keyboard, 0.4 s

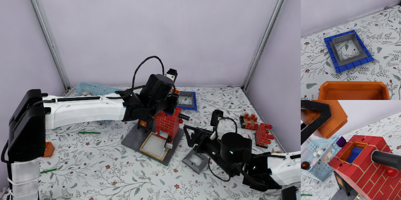R 148 490 418, -46 15 87, 77 55 31, 61. L 76 431 538, 45 41 79, 86 2 -50, 48. Camera 678, 0 64 77, 100 1 0

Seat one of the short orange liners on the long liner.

L> a1 f13 s1 j1 x12
